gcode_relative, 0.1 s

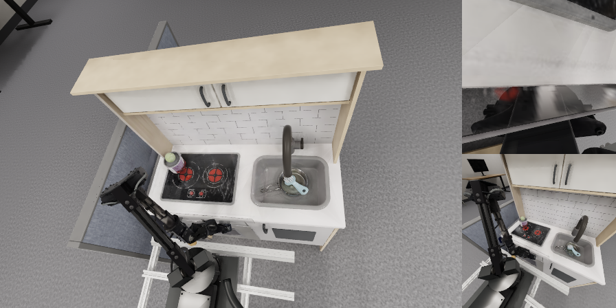R 138 -6 -59, 37 -40 -84, 6 -89 45, 38. Camera 5 -251 746, 44 28 -85, 15 -96 -24

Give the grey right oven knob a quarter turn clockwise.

G91 G1 X0.0 Y-0.1 Z0.0 A3.7 B0.1 C-0.2 S0.0
